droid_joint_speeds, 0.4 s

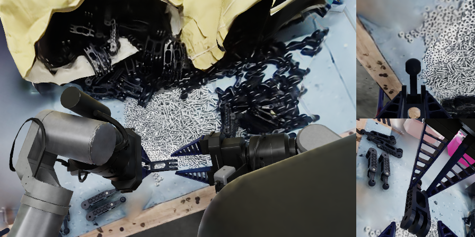R joints -3 -23 23 -81 77 -48 -51, 298 -8 129, 28 91 -31, 82 -7 56, 40. L joints -32 23 -30 -88 49 88 -21, 317 54 120, -9 -29 -95, 95 -30 0, 20. Camera 126 56 998, 29 -11 -95, -36 -93 0

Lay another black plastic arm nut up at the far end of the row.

[-0.12, -0.13, 0.15, 0.02, -0.12, 0.04, 1.54, 0.91, 0.00, 0.00, 0.00, 0.00, 0.00, 0.00, 0.00, 0.91]
